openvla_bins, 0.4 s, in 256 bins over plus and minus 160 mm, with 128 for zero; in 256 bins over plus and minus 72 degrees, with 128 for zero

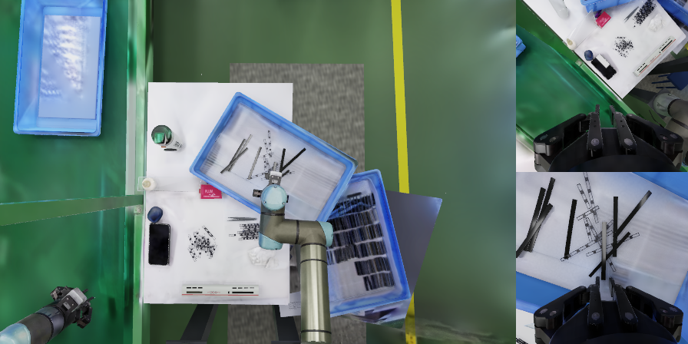R 47 91 1257, 0 4 100, 98 18 -1, 22. L -515 375 959, -1 4 100, 69 72 -2, 23. Camera 1323, 0 -4 -100

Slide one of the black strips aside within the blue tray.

128 128 146 128 128 128 48 128 128 128 128 128 128 66
